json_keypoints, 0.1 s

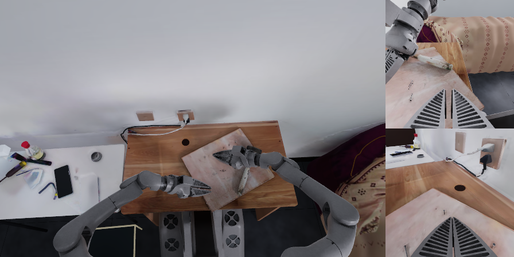R 574 -90 52, 36 75 -55, 90 -44 -1, 0. L 383 -32 91, -4 -84 -54, -100 5 0, 11. Camera 80 50 1302, 47 -2 -88, -6 -100 -1
{"right": {"points": [530.9, -180.1, 117.6, 565.4, -85.4, 51.6, 583.4, -94.3, 51.4]}, "left": {"points": [388.1, 68.4, 155.6, 368.1, -31.7, 90.6, 398.7, -33.1, 90.6]}}

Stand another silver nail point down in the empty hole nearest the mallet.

{"right": {"points": [533.6, -179.2, 119.6, 552.6, -79.6, 54.6, 571.8, -85.3, 54.5]}, "left": {"points": [388.2, 68.4, 155.6, 367.5, -31.7, 90.7, 399.5, -33.2, 90.8]}}
